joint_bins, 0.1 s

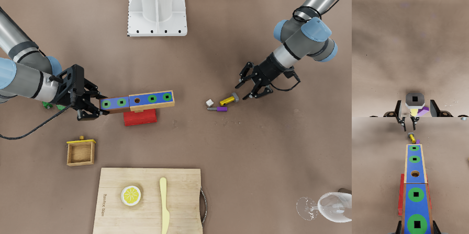R joints 46 -62 71 -18 138 -11, 499 -180 99, -7 64 -76, 99 11 0, 49. L joints -35 -97 -86 -166 -110 169, 427 308 39, 22 -54 -81, 92 38 0, 51. Camera 848 10 803, -39 5 -92, 5 100 4

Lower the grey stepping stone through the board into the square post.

128 128 128 128 128 128 24 128 127 129 128 128 128 146
